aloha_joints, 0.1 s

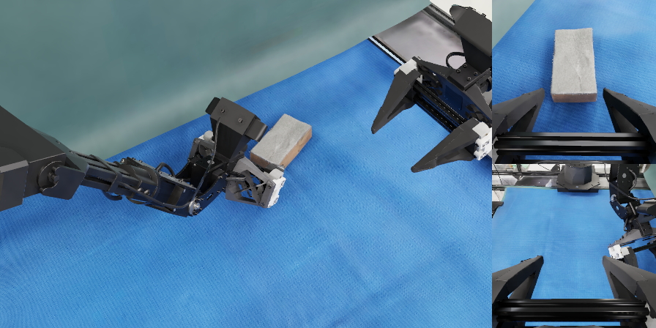R joints 0 -29 67 -4 -19 1, -3 -131 203, -2 95 -32, 100 3 2, 69. L joints 19 29 27 -5 -32 4, 181 -47 38, 31 -81 -50, -93 -36 0, 67. Camera -292 278 741, 53 -33 -78, -53 -85 0
[0.333, 0.499, 0.477, -0.088, -0.566, 0.061, 0.98, -0.003, -0.498, 1.162, -0.064, -0.338, 0.015, 1.00]

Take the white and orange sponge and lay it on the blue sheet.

[0.334, 0.539, 0.426, -0.092, -0.553, 0.052, 1.00, -0.003, -0.498, 1.162, -0.064, -0.339, 0.015, 1.00]
